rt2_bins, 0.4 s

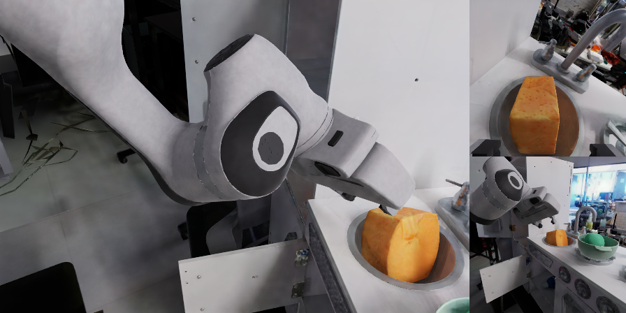R 726 10 175, 60 -30 -74, 1 -92 39, 65. Camera 369 -302 540, 37 74 -56, 90 -44 0

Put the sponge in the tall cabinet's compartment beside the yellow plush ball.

0 130 126 128 127 129 129 31
